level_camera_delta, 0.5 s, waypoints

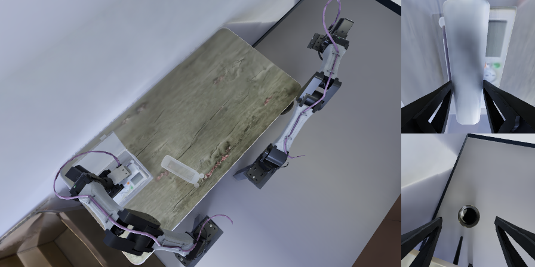R 613 867 695, 31 76 57, 88 0 -47, 88. L -366 921 29, 5 99 10, 69 3 -72, 51. Camera 990, 0 96 27, 100 0 0

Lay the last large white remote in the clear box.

R500500500500500500499 L510515496499500494486
